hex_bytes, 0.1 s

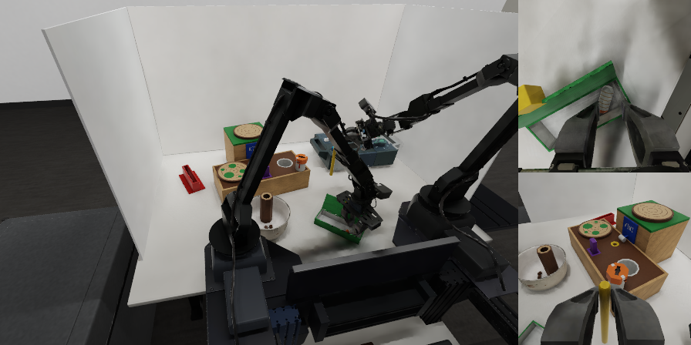R 268 432 765, -89 44 13, 14 -1 99, 11. L 308 621 548, 15 99 6, 42 -1 -91, 29. Camera 664, 0 59 81, 100 0 0

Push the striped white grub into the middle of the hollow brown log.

800800800800800800FFF800800800800800800989
